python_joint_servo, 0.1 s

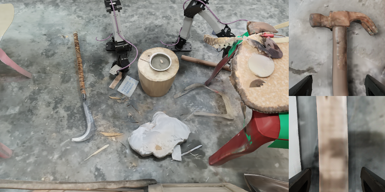R joints 14 82 30 -22 17 42, 250 -214 21, 33 -21 -92, -50 -86 2, 59. L joints 60 91 59 -29 -6 -10, 174 567 115, 14 47 -87, 95 -31 -2, 62. Camera 1056 -48 1297, -45 1 -89, 0 100 1
right.servo_j([0.253, 1.429, 0.522, -0.381, 0.292, 0.740])
right.gripper.move(0.059)
left.servo_j([1.042, 1.586, 1.025, -0.508, -0.113, -0.177])
left.gripper.move(0.062)

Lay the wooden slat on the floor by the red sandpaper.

right.servo_j([0.256, 1.280, 0.676, -0.669, 0.293, 0.730])
left.gripper.move(0.063)
